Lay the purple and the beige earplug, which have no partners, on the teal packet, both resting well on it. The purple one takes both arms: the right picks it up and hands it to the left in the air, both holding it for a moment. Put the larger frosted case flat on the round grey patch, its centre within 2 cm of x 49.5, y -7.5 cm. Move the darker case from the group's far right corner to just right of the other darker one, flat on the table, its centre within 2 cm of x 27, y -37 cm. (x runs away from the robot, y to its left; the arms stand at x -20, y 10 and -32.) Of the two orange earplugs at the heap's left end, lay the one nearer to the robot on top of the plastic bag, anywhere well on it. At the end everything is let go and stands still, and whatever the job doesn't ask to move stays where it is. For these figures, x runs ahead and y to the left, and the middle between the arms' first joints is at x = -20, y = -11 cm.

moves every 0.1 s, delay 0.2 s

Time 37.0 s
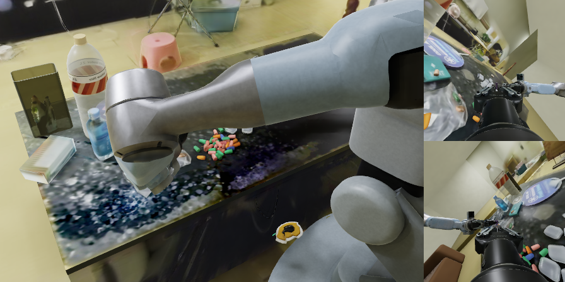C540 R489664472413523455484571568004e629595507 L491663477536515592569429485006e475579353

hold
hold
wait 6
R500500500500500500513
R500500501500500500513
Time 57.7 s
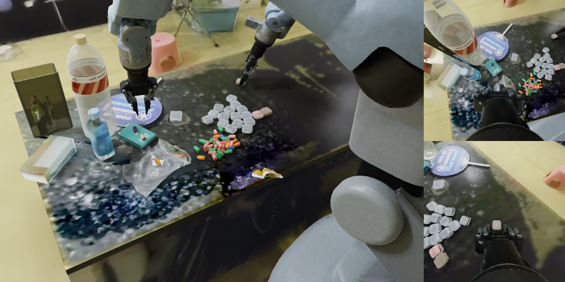C540 R526691568463593506518500598052e605565512 L452655463494597523596500527021e488517390

R499499501500500500484
R499499501500500500495
R499499501500500500495
R500500500500500500495
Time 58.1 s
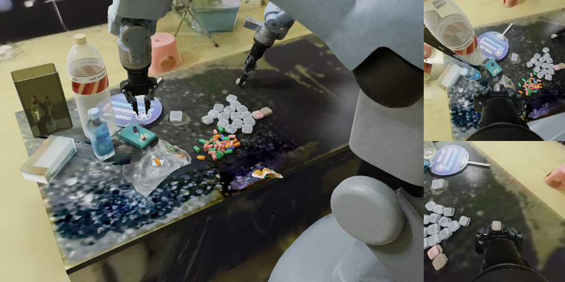C540 R525692568463593506518500598035e604566511 L452655463494597523596500527021e488517390

R501493500500500500505
R500487500
R500474501
R500465499
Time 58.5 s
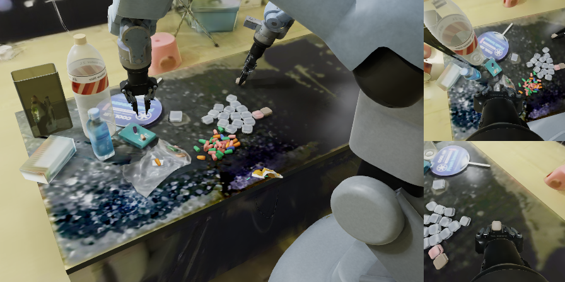C540 R525690568463593506517500598035e604565512 L452655463494597523596500527021e488517390

R500476499
R499492498
R501502497
hold
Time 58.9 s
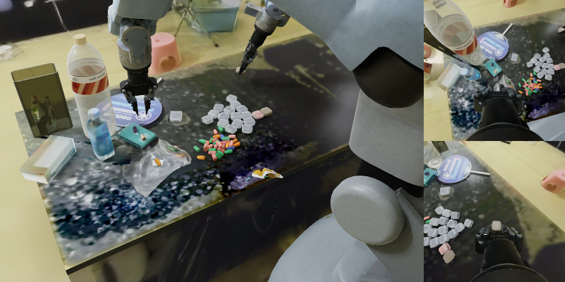C540 R525680568463593507517500598035e607557513 L452655463494597523596500527021e488517390

hold
R510498488500504500500
R518496477500507500500
R520496465498508501500
R516497461498507501500
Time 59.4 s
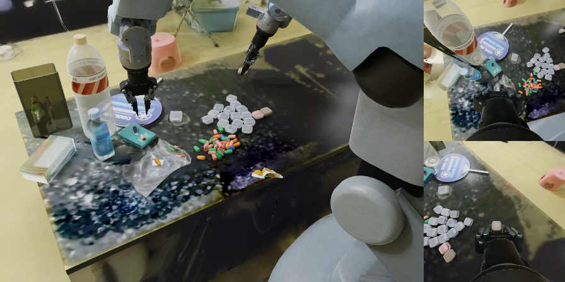C540 R529680567464593509522499598035e611555514 L452655463494597523596500527021e488517390

R518497461499507500500
R511497472499504500500
R511499472498505501500
R516499473499508501500
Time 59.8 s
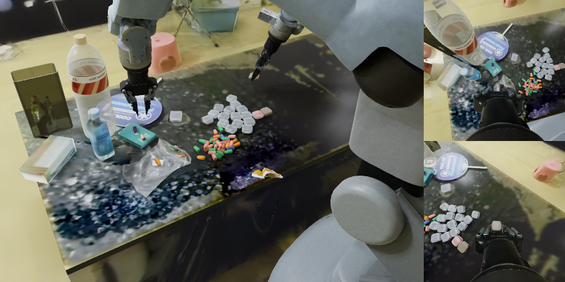C540 R537680555465593513533499595035e624548517 L452655463494597523596500527021e488517390

R520501465499508501500
R510500472499505501500
R511501473499505501500
R515501473500508501500
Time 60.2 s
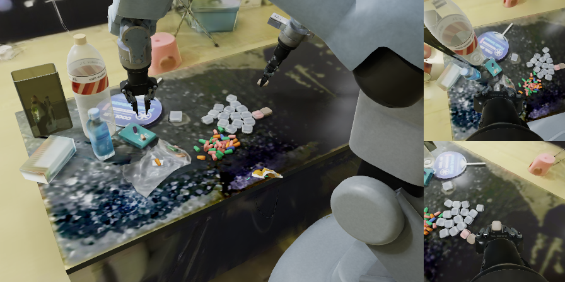C540 R545680546467593516542499591035e633546517 L452655463494597523596500527021e488517390

R520504466499509500500
R512502474499505500500
R512504475499505501500e516509499
R517507474499509501500e519513499
